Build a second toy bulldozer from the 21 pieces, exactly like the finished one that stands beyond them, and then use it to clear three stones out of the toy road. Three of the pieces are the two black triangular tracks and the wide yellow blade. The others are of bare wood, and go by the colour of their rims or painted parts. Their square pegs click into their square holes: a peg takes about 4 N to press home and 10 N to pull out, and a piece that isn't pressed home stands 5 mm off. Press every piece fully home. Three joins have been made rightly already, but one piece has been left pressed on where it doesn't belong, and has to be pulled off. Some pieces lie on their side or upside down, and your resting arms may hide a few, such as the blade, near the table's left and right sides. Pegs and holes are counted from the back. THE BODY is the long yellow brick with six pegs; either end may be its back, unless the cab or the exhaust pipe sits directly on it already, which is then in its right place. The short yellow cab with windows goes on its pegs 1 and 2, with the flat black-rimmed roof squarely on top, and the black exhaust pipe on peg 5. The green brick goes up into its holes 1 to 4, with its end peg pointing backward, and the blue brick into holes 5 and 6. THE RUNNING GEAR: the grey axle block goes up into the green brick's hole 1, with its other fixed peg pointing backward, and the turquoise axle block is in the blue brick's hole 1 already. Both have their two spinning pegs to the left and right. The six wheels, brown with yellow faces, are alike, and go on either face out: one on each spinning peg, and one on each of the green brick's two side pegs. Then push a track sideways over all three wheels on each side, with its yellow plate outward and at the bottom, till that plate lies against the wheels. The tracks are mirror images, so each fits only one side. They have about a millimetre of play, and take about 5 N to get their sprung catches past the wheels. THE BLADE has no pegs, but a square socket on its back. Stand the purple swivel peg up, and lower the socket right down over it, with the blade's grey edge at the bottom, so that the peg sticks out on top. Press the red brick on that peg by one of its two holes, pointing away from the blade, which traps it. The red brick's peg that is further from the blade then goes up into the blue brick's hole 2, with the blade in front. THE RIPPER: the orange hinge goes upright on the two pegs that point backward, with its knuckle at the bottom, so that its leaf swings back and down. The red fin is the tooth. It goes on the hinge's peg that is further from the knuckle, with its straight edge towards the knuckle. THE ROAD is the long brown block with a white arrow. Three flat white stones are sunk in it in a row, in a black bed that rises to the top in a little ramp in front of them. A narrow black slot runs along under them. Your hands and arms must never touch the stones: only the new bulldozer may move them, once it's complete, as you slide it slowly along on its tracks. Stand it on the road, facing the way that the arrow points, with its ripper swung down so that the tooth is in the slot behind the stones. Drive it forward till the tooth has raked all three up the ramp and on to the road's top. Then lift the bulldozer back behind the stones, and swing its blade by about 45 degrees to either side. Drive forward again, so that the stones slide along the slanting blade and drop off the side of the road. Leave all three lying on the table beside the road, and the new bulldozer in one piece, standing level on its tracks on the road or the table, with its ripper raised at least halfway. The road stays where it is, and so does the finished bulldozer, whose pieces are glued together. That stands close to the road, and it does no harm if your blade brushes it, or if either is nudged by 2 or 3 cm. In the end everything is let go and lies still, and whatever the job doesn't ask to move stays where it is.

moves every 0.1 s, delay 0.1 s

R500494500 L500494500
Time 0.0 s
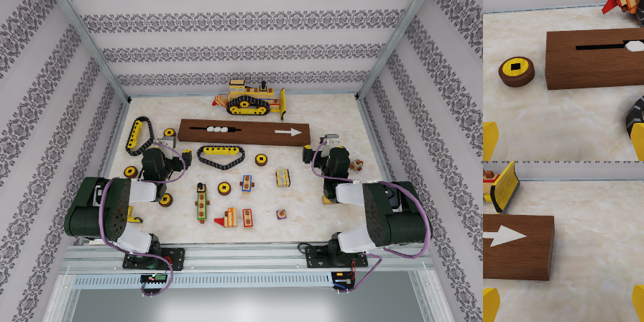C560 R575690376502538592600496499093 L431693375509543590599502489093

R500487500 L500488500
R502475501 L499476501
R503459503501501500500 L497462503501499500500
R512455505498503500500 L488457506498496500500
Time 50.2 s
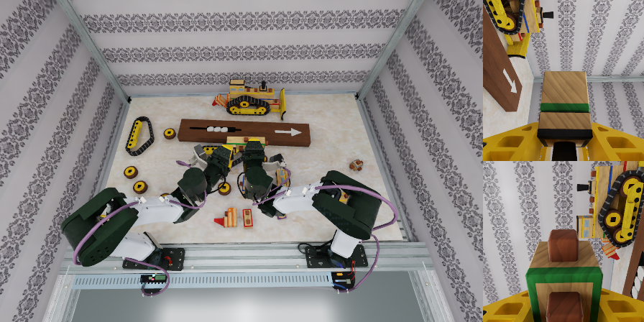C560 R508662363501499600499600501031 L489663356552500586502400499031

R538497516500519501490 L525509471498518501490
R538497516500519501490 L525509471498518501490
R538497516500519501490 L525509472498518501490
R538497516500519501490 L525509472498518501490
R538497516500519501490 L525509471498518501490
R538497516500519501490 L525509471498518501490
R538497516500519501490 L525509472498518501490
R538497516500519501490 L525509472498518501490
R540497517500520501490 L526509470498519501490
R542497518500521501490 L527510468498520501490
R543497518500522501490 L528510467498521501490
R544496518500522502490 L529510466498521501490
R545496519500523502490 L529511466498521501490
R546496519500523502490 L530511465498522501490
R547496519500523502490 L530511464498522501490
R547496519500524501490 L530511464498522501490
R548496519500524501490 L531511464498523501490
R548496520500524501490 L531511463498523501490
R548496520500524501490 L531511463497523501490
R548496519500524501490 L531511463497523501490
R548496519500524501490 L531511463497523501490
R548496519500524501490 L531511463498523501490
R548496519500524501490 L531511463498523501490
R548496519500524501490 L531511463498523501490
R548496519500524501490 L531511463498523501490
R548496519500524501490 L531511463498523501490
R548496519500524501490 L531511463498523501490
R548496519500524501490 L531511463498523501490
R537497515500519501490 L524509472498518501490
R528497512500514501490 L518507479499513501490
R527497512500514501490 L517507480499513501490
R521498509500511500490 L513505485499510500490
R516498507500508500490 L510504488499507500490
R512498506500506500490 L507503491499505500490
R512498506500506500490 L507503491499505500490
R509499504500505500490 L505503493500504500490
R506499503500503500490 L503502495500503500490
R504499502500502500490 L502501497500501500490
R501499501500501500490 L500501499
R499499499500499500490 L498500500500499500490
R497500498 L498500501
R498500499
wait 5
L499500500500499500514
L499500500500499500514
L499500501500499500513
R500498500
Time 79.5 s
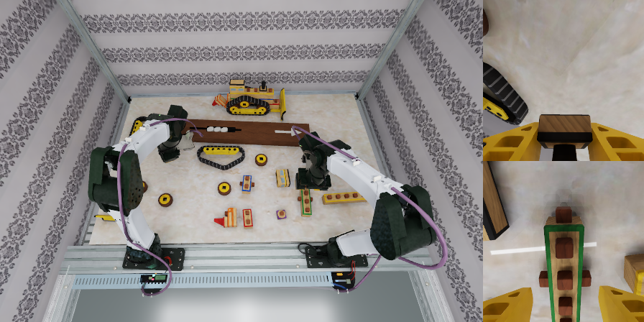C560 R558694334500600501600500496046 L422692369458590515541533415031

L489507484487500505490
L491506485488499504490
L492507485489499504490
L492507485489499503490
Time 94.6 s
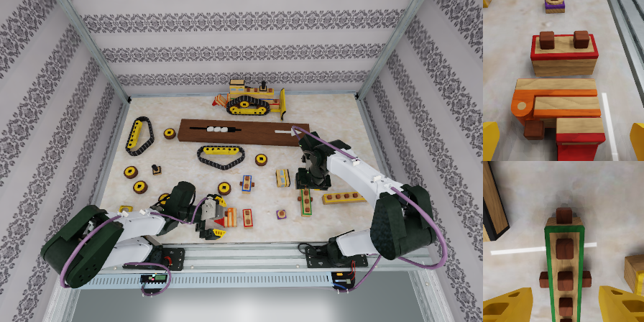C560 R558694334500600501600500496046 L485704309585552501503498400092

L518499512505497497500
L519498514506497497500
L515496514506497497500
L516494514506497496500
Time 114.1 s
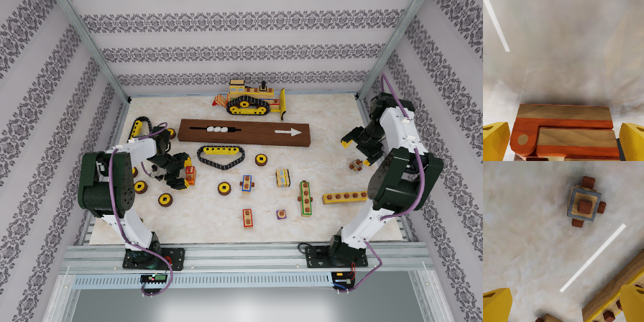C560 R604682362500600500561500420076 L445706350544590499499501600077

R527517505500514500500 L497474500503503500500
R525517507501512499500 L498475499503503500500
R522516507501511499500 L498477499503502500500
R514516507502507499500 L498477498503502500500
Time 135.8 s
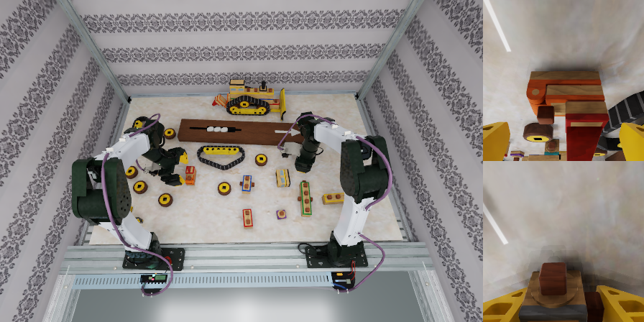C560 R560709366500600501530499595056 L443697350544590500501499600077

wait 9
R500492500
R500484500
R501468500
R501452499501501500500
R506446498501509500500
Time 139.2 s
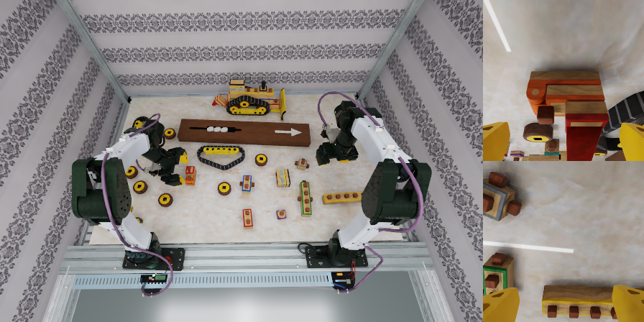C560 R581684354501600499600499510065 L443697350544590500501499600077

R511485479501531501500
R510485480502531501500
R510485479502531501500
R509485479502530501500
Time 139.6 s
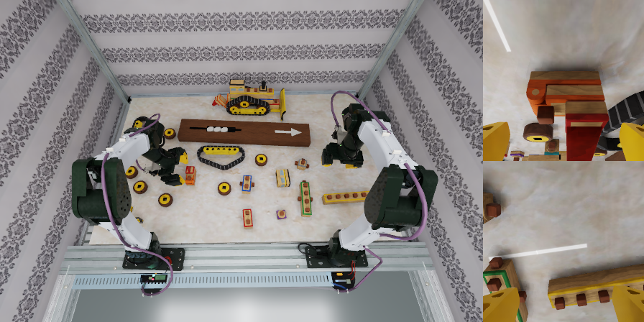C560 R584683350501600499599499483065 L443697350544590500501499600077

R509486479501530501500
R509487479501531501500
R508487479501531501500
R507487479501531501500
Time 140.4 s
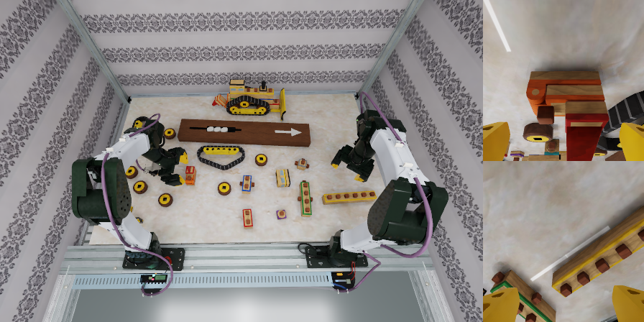C560 R590681343501600499579499439065 L443697350544590500501499600077

R505492478501531501500
R504494478501530501500
R504497479502530501500
R504500480502530501500
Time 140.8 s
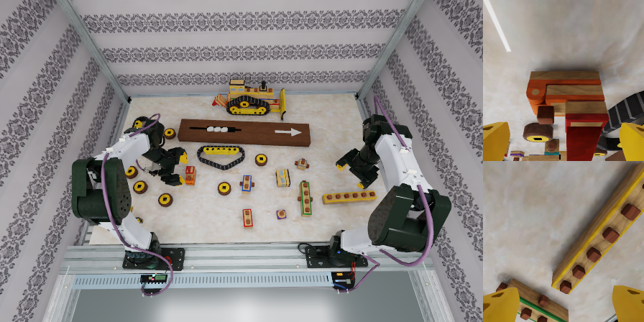C560 R593682338500600497558498419065 L443697350544590500501499600077

R505501482503531500500
R505501485504531500500
R505501488505531499500
R505505489505530499500
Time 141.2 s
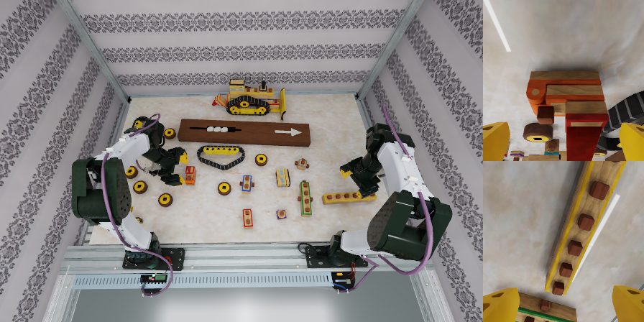C560 R594685332499600495535495407065 L443697350544590500501499600077

R505508491505528499500
R504505494505522499500
R503504499506515499500
R502503503507510499500
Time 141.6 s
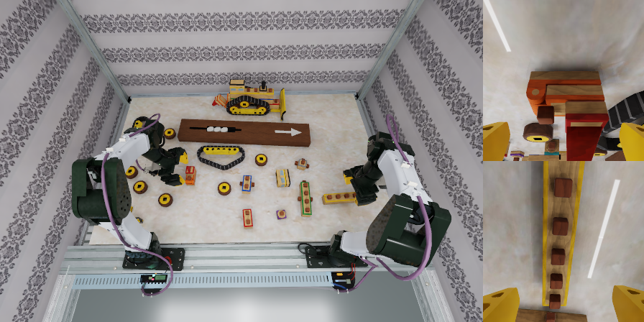C560 R595689328499600494517495402065 L443697350544590500501499600077

R502504503506507499500
R502503503506506499500
R501502503505505499500
R501503503505505500500
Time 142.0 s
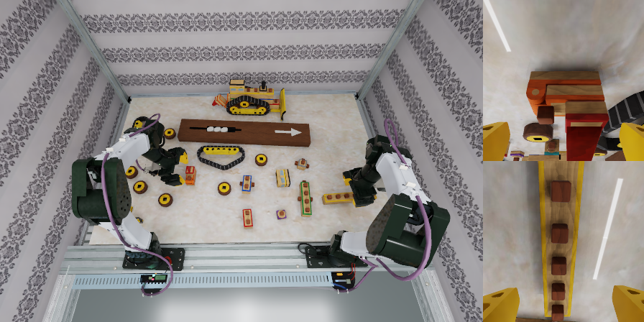C560 R595693329499600496515496401065 L443697350544590500501499600077

R501503503505505500500
R501503502504505500500
R501500502504505500500
R501498502504505500500
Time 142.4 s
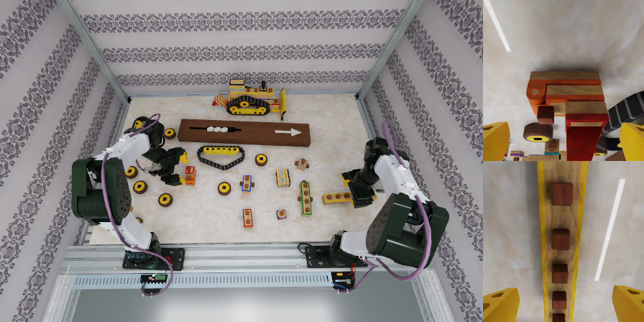C560 R595695329500600497514497401065 L443697350544590500501499600077

R501497502503504500500
R500496501503504500500
R500496500503504500500
R500496500503504500500
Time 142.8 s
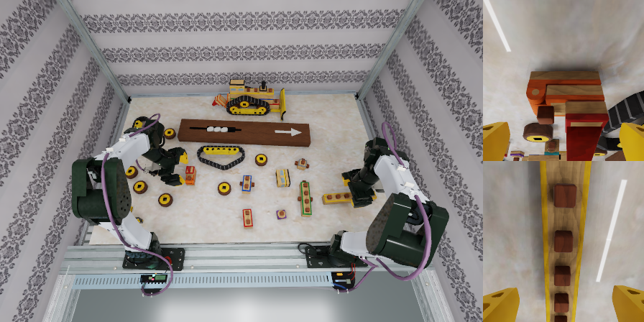C560 R595695329500600497514497401065 L443697350544590500501499600077

R500496500503504500500
R500495500503504500500
R500495500503504500500
R500495500503504500500
R500495500503504500500
R500495500503503500500
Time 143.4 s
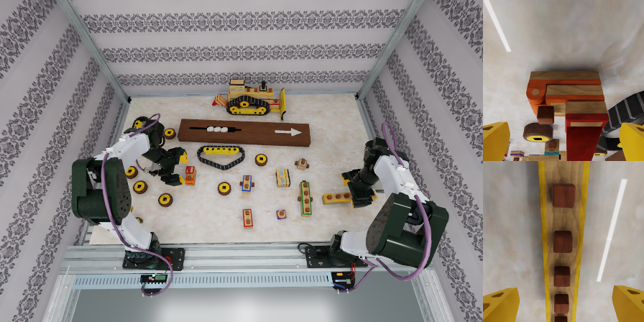C560 R595695329500600497513497401065 L443697350544590500501499600077

R500495501503503500500
R500495501503503500500
R500495501503503500500
R500495501503503500500
R500495501503503500500
R500495501503503500500
R500495500502502500500
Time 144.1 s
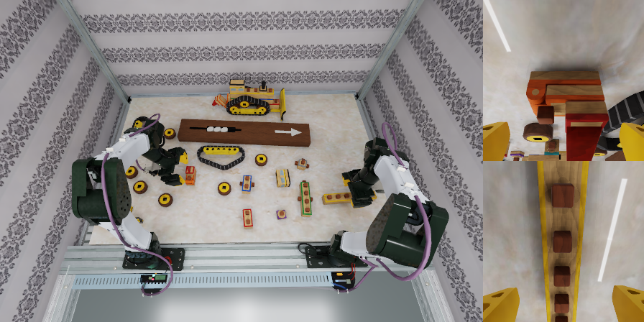C560 R595695329500600498512498401065 L443697350544590500501499600077

R500497500
hold
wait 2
R498509500499500502500
R496517500498499502500
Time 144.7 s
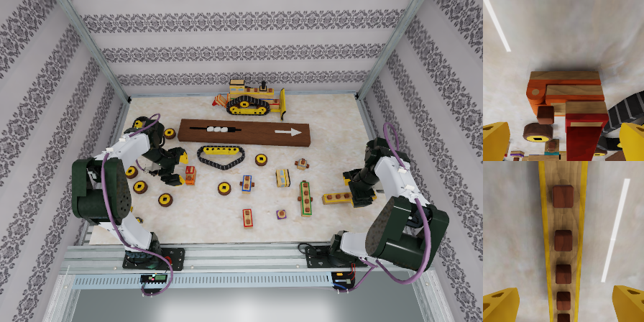C560 R596694329500600499511499401065 L443697350544590500501499600077

R496517500
R497520501
R499520503
R499521502
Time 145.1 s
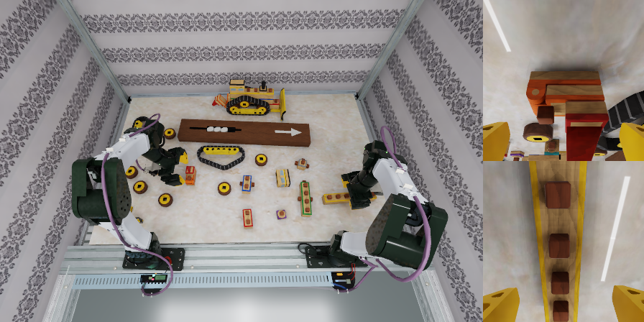C560 R595699328499600499511499401065 L443697350544590500501499600077

R499519502
R499516503
R499515503
R499515502
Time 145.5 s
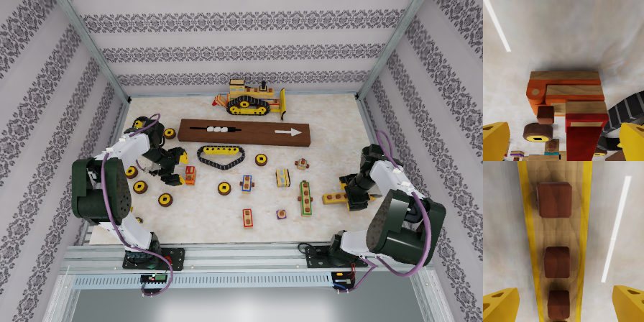C560 R595703329499600499510499401065 L443697350544590500501499600077

R499514501
R498511501
R498508501
R499505501
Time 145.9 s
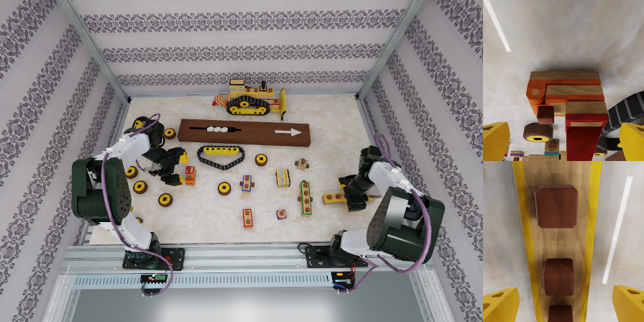C560 R595705329499600500510500401065 L443697350544590500501499600077

R500504499499500500500
R500504499
R499504499
R499503499
R499503499
R499503499
R499503499
R499503499
R499503499
R500503499
R500503499
R500503499
R500503499
R500503499
R500502499
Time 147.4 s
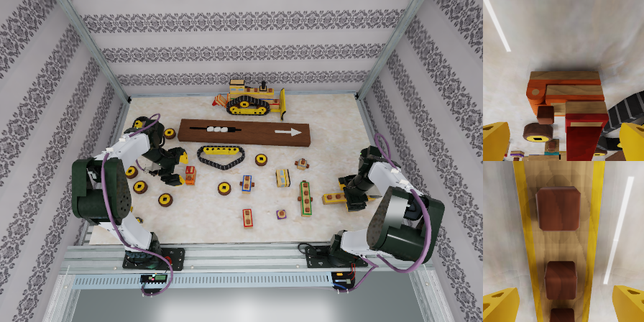C560 R595705329499600500510500401065 L443697350544590500501499600077

hold
hold
R500500500499500500460
R500500500499500500460
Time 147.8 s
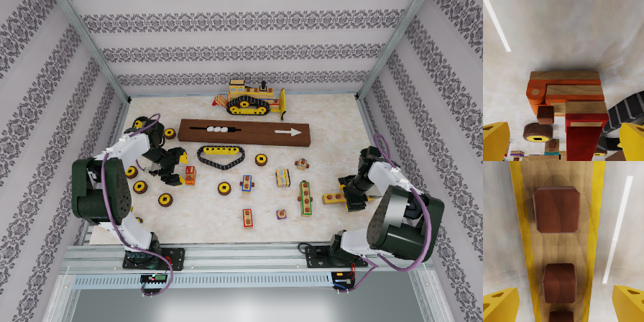C560 R595706329499600499510499401047 L443697350544590500501499600077

R500500500499500500460
R500499500499500500470
R500499500500500500470
R500499500500500500470
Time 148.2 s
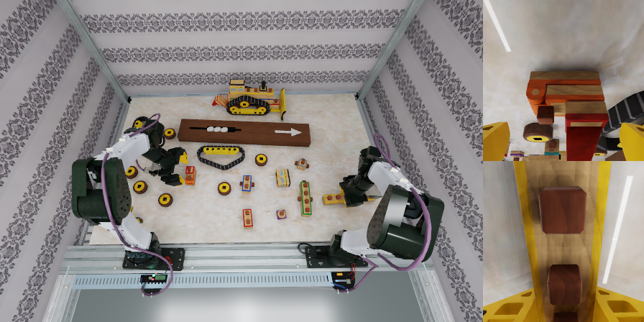C560 R595706329499600499510499401031 L443697350544590500501499600077

hold
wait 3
R500492500 L506494498503503498515
R500484500 L513488496507505496515
R499469500499499500490 L522480492511509493508
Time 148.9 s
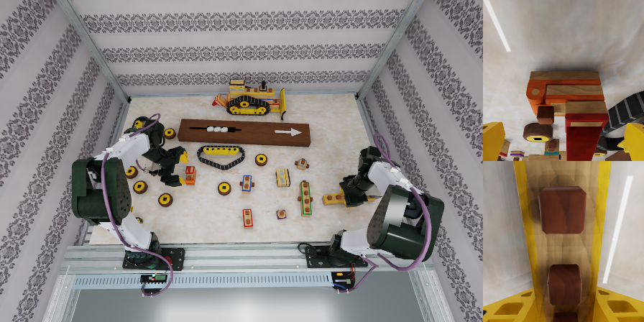C560 R595706329499600499510499401031 L443697350544590501502498600092

R497453501500498500490 L530472488515512490500
R490446503501490500490 L537469484517516487500
R480446500501483500490 L538469482518517486500
R472455493499477501490 L537470480518518486500
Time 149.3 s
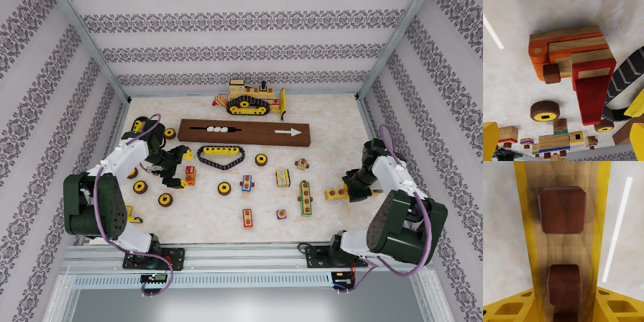C560 R593694332500600500515501401031 L451688345552585509512483598092

R470462490498475502490 L537470480518518486500
R472469488499474502490 L536470478519518485500
R473473490500474502490 L534471477519518485500
R473477491501473502490 L532472475519519485500
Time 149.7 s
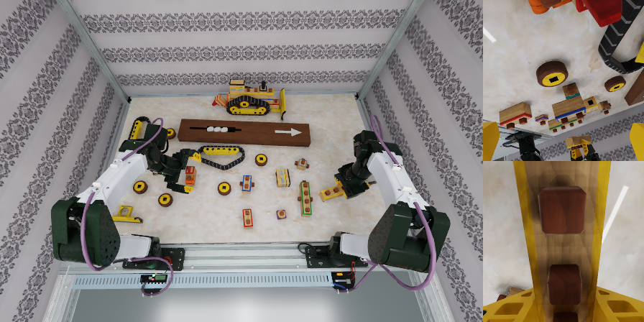C560 R585687330499600498538499408031 L460680338563577513523466591092

R473479492501473502490 L532472475519519485500
R474480492502473502490 L530474475519520485500
R475480492503473502490 L529476475519520486500
R476479491503473502490 L527483481521520490500
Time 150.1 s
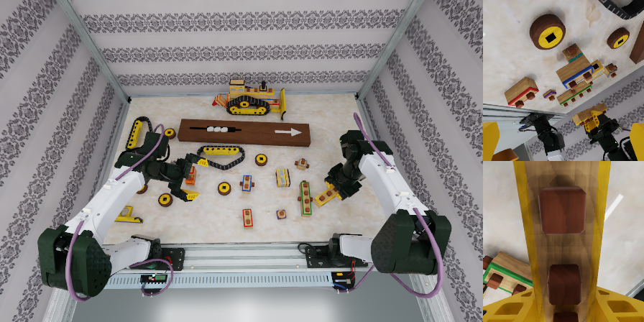C560 R577685327498600496561498421031 L467673330573567514532449580092

R476479490503473502490 L526488486522520493500
R476480489503473502490 L524494492523520496500
R477481488503473502490 L523496496524519497500
R478481487503473503490 L523497498526519498500
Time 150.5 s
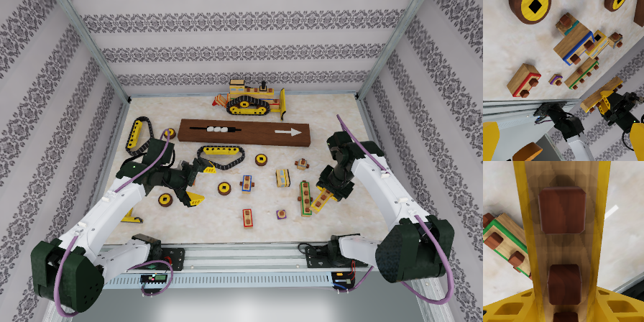C560 R569683325499600496579499439031 L473672326577563511544436563092

R479482486503473503490 L522497499527518498500
R480485485503473503490 L522496500529518498500
R480489484503473503490 L521496501529517499500
R481496483502473503490 L522495500530516499500
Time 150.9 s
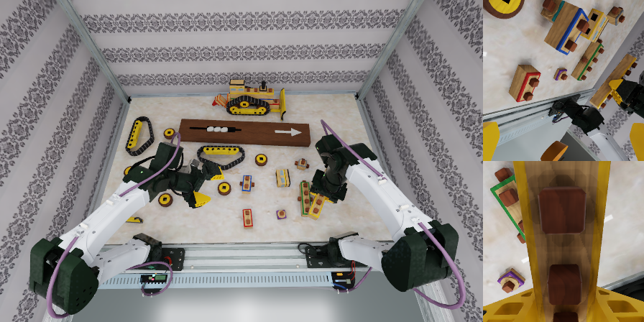C560 R563682321498600498592501461031 L479673324579561509553426542092

R483503481501473503490 L522494500530516498500
R487512482501475502490 L522493500530516497500
R489517487502477501490 L522492500530515497500
R493520498505483501490 L522491499531515496500
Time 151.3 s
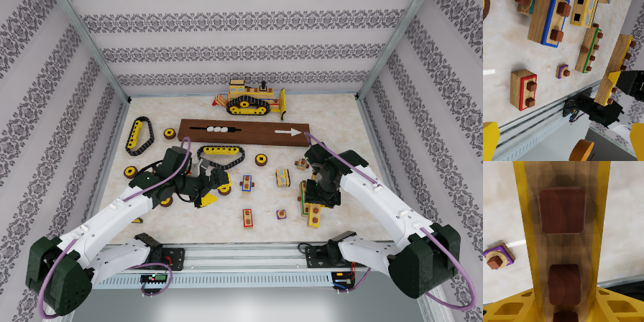C560 R559685315499600494598500481031 L484673322580560509557420520092

R496522506507488500490 L523490497531515496500
R497513509507493501490 L523488497531515495500
R497504510507494501490 L523486497531515494500
R497497510506495501490 L523486496531514493500
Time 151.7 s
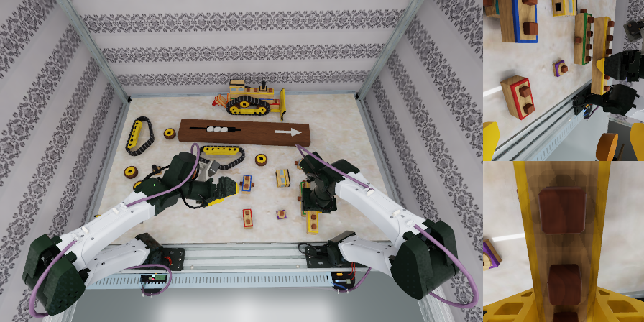C560 R558693314499600494599500490031 L490673319582557509558419494092

R498496508505496500490 L523485495531514492500
R500496505504496499490 L523483493531514491500
R500496505504496499490 L523481492532513490500
R500496504504496499490 L523479491532513490500
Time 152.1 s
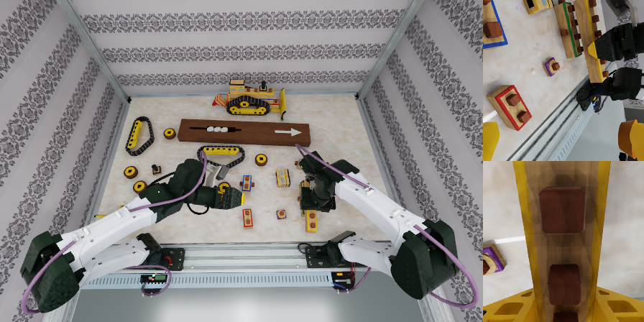C560 R558693315498600496600501491031 L496673315584553508553421468092

R500496504504497499490 L523477490532513489500
R501496504504497499490 L522476490531512488500
R501496505504497499490 L521476488531512487500
R501496505504497499490 L520475486531511486500
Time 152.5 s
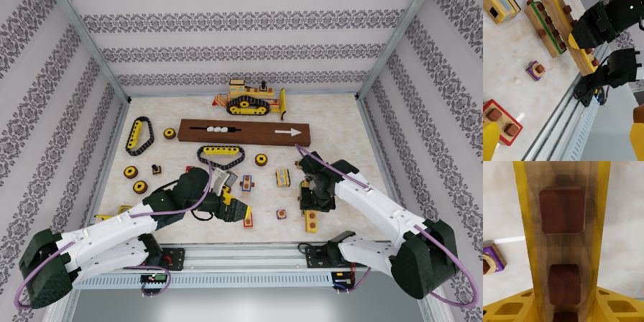C560 R558693315498600496600501491031 L501671310588547507543429444092

R501496504503497499490 L520472485531511485500
R501496504503497499490 L519470483531511484500
R501496504503497499490 L518469483530510483500
R501496504503497499490 L516468481530509482500
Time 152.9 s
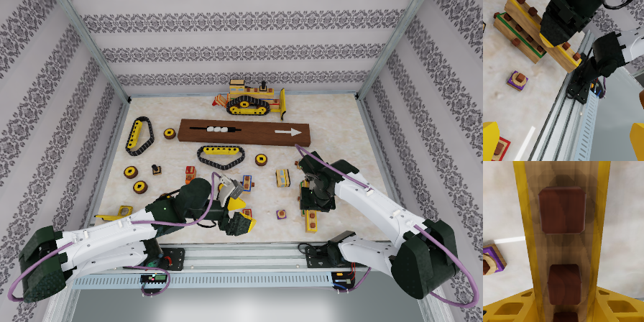C560 R558693315498600496600501491031 L506668303592540504529441425092

R501496504503497499490 L515468480530509482500
R501496504503497500490 L515466480530508481500
R500496504503498500490 L516466482530507480500
R499496503503499500490 L519473494524502484500
